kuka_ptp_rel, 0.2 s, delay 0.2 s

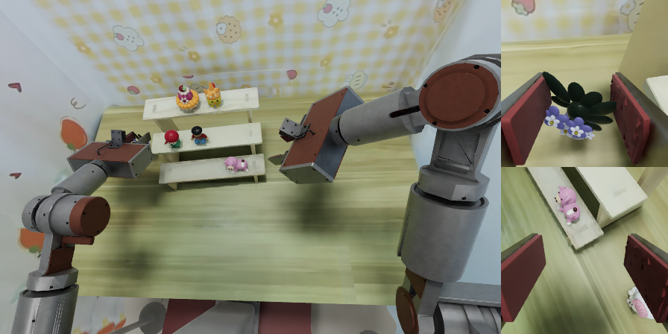R joints 125 -88 -93 -100 40 113 -43, 444 -142 195, 21 54 -81, 93 -37 0, 52. L joints 88 111 92 100 -160 46 2, 509 248 105, 83 0 -56, 0 -100 -1, 39. Camera 217 -140 627, 39 12 -91, 10 -99 -10

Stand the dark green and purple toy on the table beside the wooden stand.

L: PTP_REL {A1 0.48, A2 0.44, A3 -1.11, A4 -0.47, A5 -1.01, A6 -1.28, A7 1.62}
L: GRIP(23.3)
